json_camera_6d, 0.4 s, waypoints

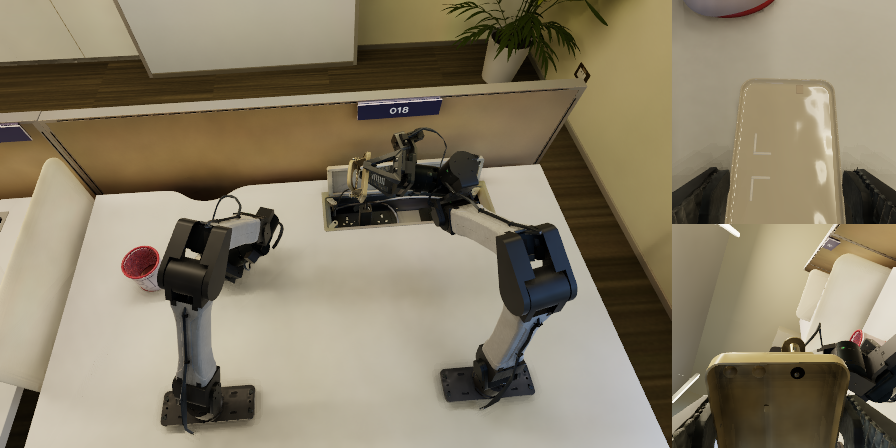R 67 -112 837, -99 -12 -6, -9 22 97, 52. L -321 108 1064, -74 31 60, 9 -84 54, 54. Camera 969, -1 -53 -84
{"right": {"position": [0.067, -0.112, 0.837], "rotation": [0.107, -0.967, 0.230, -0.088, 0.221, 0.971], "gripper": 0.052}, "left": {"position": [-0.321, 0.108, 1.064], "rotation": [-0.672, -0.449, -0.589, 0.088, -0.838, 0.538], "gripper": 0.054}}

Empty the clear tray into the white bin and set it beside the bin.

{"right": {"position": [0.067, -0.112, 0.836], "rotation": [0.105, -0.968, 0.230, -0.090, 0.221, 0.971], "gripper": 0.010}, "left": {"position": [-0.320, 0.108, 1.062], "rotation": [-0.675, -0.456, -0.580, 0.090, -0.831, 0.549], "gripper": 0.069}}
